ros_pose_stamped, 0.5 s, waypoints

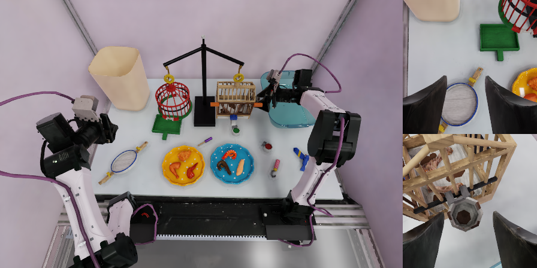R 468 -218 160, 38 86 -33, 91 -41 0, 58. L 248 354 285, 90 -11 -42, -12 -99 0, 45. Camera -123 9 849, 51 3 -86, 1 -100 -3
right_pose: {position: {x: 0.4679, y: -0.2176, z: 0.1597}, orientation: {x: -0.685, y: -0.444, z: -0.485, w: 0.315}}
right_gripper: {position: 0.0579}
left_pose: {position: {x: 0.2483, y: 0.3539, z: 0.2848}, orientation: {x: 0.842, y: -0.052, z: 0.537, w: 0.034}}
left_gripper: {position: 0.0452}

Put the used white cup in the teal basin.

right_pose: {position: {x: 0.4671, y: -0.2171, z: 0.1625}, orientation: {x: -0.682, y: -0.446, z: -0.486, w: 0.316}}
right_gripper: {position: 0.0168}
left_gripper: {position: 0.0459}
